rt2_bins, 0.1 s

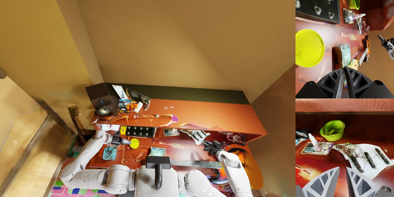R 323 -431 179, 75 33 -58, 30 -94 -15, 12. L 302 208 143, 3 -90 -44, -10 -44 89, 9. Camera -86 56 1251, 63 1 -78, 4 -100 2

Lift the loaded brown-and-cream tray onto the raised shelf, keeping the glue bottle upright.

0 129 129 126 129 128 126 223 129 123 127 127 132 130 231
